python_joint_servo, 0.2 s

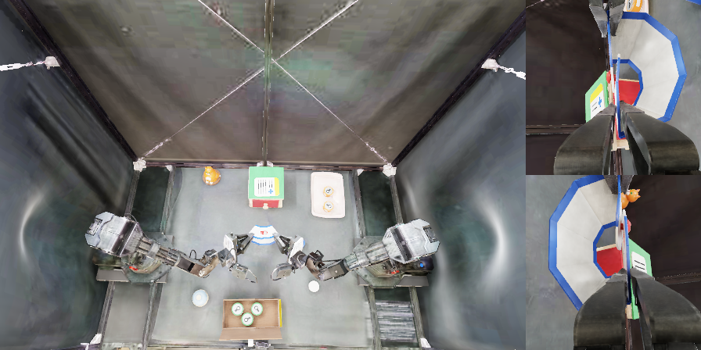R joints 17 3 44 75 -56 -115, 59 -40 178, 62 73 -27, 42 -2 91, 1. L joints -15 2 48 -72 -54 113, 58 47 177, 57 -78 -27, -41 3 -91, 1. Camera -212 17 1258, 43 -1 -90, 1 -100 1
right.servo_j([0.291, 0.052, 0.763, 1.317, -0.973, -2.001])
right.gripper.move(0.001)
left.servo_j([-0.268, 0.040, 0.830, -1.258, -0.943, 1.971])
left.gripper.move(0.001)

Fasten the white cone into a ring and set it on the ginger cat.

right.servo_j([0.290, 0.051, 0.759, 1.322, -0.972, -2.010])
right.gripper.move(0.030)
left.servo_j([-0.270, 0.042, 0.832, -1.259, -0.944, 1.964])
left.gripper.move(0.000)
